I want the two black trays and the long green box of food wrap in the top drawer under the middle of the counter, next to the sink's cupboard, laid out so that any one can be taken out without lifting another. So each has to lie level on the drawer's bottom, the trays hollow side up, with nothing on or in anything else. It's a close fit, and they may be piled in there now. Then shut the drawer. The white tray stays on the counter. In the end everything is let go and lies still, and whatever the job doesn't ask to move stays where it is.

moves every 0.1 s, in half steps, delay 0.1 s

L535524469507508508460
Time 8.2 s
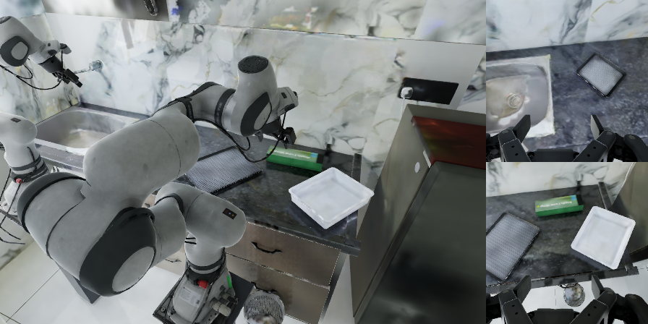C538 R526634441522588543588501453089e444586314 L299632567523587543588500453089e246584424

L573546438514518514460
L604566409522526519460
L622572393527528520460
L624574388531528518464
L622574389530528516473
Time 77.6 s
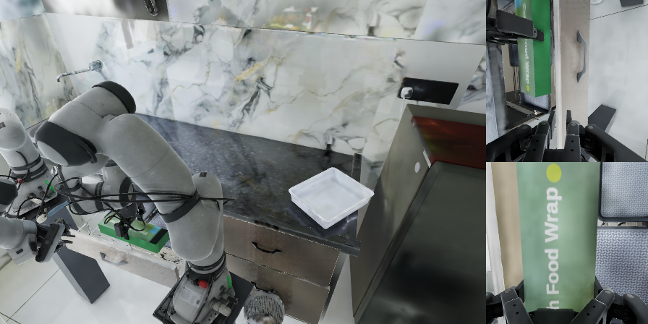C538 R385739433497600496536505593086e417579381 L337719412520582554471557423020e227607418

R503602507
R499610515
R496608517
R494596517e450580549
R493584516e460572545
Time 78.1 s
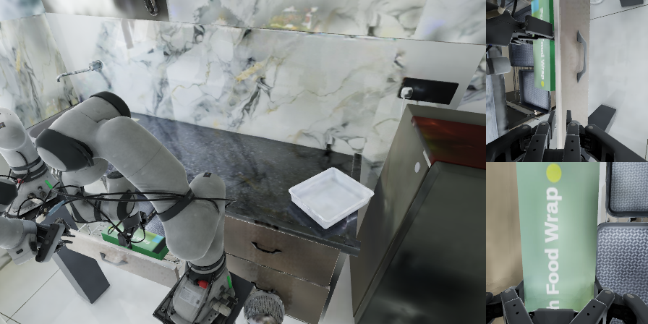C538 R386753432498600496535504593086e410587386 L337719412520582554471557423020e227607418

R492572514
R492564514
R492552512
R493548509
R495546508
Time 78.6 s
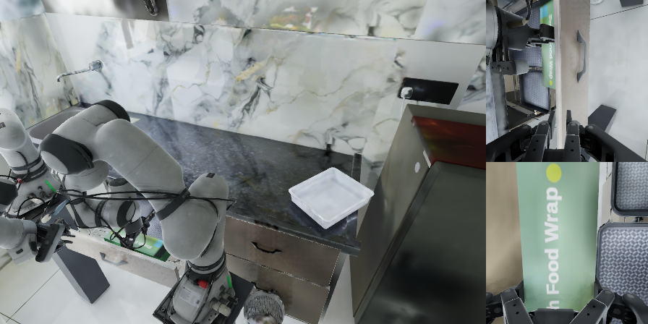C538 R386760432498600496535504593086e407593391 L337719412520582554471557424020e227607418

R497546508
R498548507
R498548507
R498544507
R498538507
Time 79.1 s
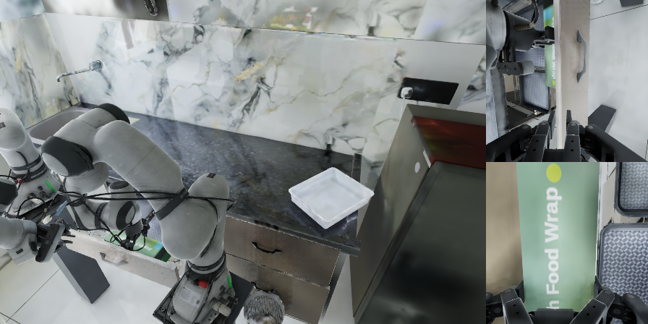C538 R385763432498600497535504593086e406596392 L337719412520582554471557424020e227607418

R498534507
R498530507
R498528507
R500526506
R502520506
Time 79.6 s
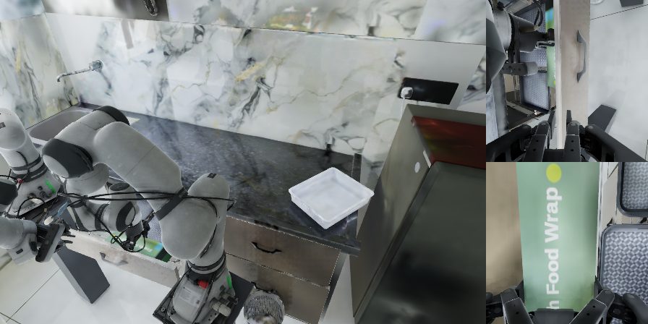C538 R385766433498600496535504593086e405598393 L337719412520582554471557424020e227607418

R501512504
hold
hold
hold
R500502500500500500514
R499500498
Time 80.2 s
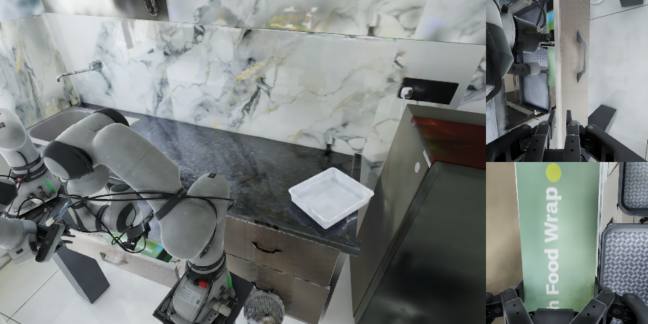C538 R385767433498600496535504593086e404600393 L337719412520582554471557424020e227607418

R499486498
R499470498
R501456497
R503444497
R507404495
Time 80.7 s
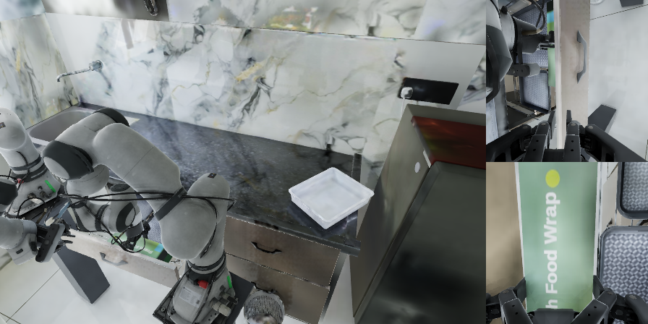C538 R384766434498600497535503594089e405597392 L337719412520582554471557424020e227607418

R513370489
R516338481495502498500
R521320471491502499500
R524360461489504498500e598378449
R539362455489506498500
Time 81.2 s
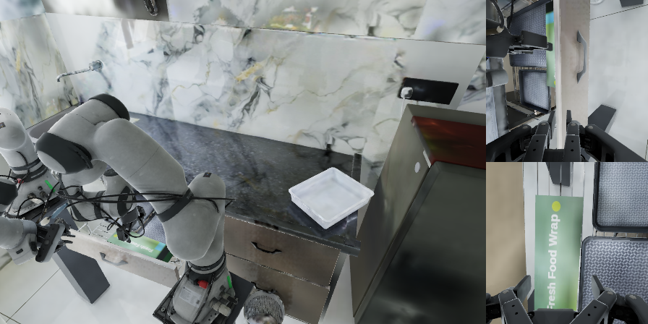C538 R382747439498600501533500594089e411586385 L337719412520582554471557424020e227607418

R552364457488506496500
R576358464490506495500
R591354463489506498500
R578392451487506501500
R594412445484506502500
